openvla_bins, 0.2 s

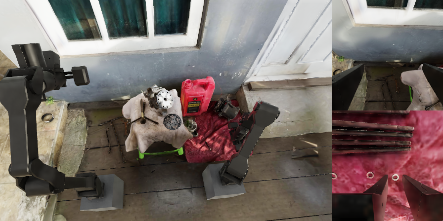R 428 198 1108, 0 55 84, 9 83 -54, 21. L -358 -130 638, -6 -33 94, 99 -11 3, 86. Camera 762, -2 -52 -85

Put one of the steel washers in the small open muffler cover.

128 129 129 127 128 128 60 128 128 128 128 128 128 255
